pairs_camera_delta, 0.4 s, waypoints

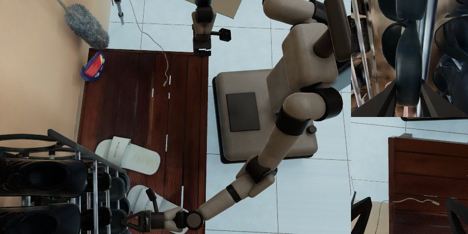R 101 -286 1236, 0 23 97, 4 97 -23, 89. L -173 358 1042, -100 2 -1, 0 25 97, 27. Base. Camera 1304, 0 -25 -97

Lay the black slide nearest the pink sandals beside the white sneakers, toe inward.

L: position x=+7 y=-7 z=-5 rotation rx=-0.4 ry=+0.8 rz=+0.4 grip=-27 | base forward=+0 left=+0 turn_left=+0.0
